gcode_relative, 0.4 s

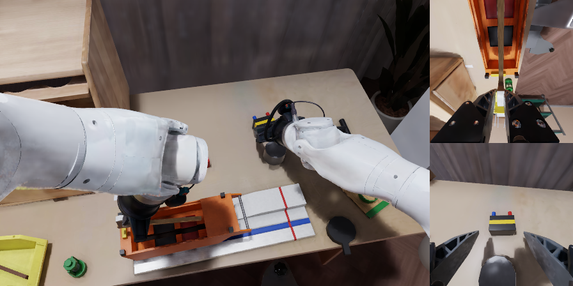R 597 -249 70, 70 14 -70, 18 -98 -3, 85. L 338 142 180, -1 47 -88, -100 -3 -1, 11. Camera 88 -12 817, 54 -8 -84, -14 -99 0

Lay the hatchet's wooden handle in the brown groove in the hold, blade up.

T1 G91 G1 X4.5 Y-2.1 Z-3.2 A-0.8 B0.0 C-0.6 S86.2
T2 G91 G1 X-1.5 Y6.2 Z-3.1 A0.5 B0.5 C1.5 S0.0
